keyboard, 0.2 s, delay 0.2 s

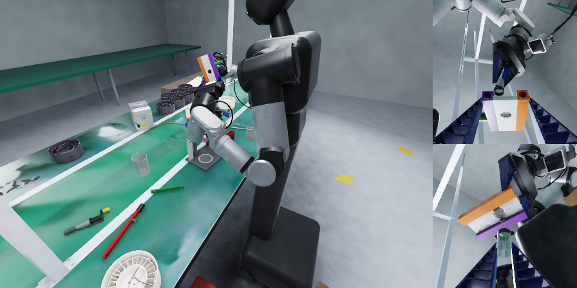R 3 195 909, -9 -14 -99, 75 64 -16, 20. L -17 234 837, 17 -22 96, -91 34 24, 64. Camera 644, 0 56 83, 100 0 0

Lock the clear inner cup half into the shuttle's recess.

R> a1 x20 L> d1 r2 w3 i1 x41
